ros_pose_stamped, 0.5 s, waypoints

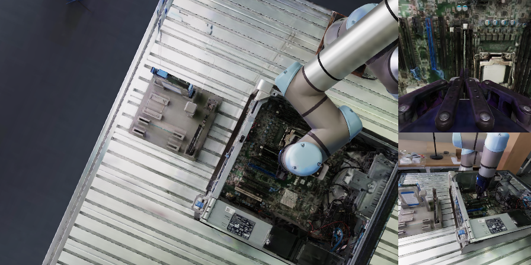R 393 -44 71, 0 4 -100, -100 3 0, 1. Camera 481 -278 1494, -4 -2 -100, -40 92 0
pose: {position: {x: 0.3932, y: -0.0441, z: 0.0714}, orientation: {x: -0.695, y: 0.719, z: 0.015, w: 0.015}}
gripper: {position: 0.0013}

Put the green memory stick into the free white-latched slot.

pose: {position: {x: 0.3942, y: -0.0451, z: 0.0660}, orientation: {x: -0.695, y: 0.719, z: 0.015, w: 0.015}}
gripper: {position: 0.0000}
